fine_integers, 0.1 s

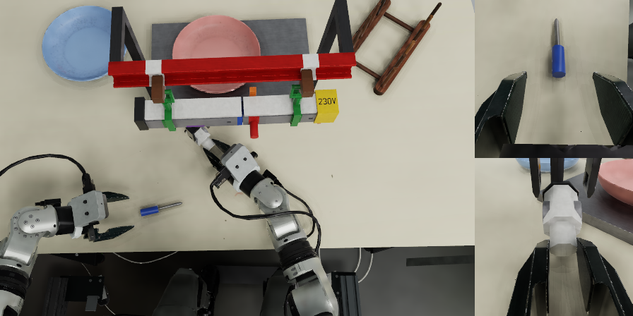R 390 37 37, 67 72 -18, 73 -68 1, 20. L 253 195 45, 22 -79 -57, -96 -27 0, 53. Camera 136 -21 830, 28 1 -96, 2 -100 0
38961,3667,3749,-19055,-8450,-16032,1957,25279,19480,4453,18966,-14405,9890,5281

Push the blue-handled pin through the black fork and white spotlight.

38836,3699,4565,-18968,-8367,-16050,0,25271,19484,4478,18956,-14423,9892,5394
